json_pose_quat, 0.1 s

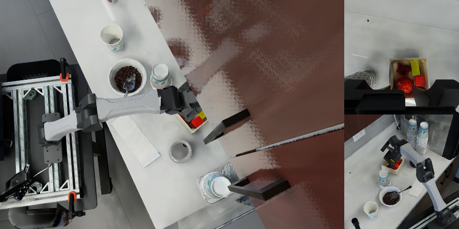R 534 43 86, 39 24 -89, 52 -86 -1, 63. Camera 444 -199 1246, 3 19 -98, 99 -12 1
{"arm": {"position": [0.534, 0.043, 0.086], "rotation": [0.068, -0.936, -0.260, -0.226], "gripper": 0.063}}

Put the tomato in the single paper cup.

{"arm": {"position": [0.538, 0.034, 0.064], "rotation": [0.049, -0.945, -0.243, -0.216], "gripper": 0.064}}
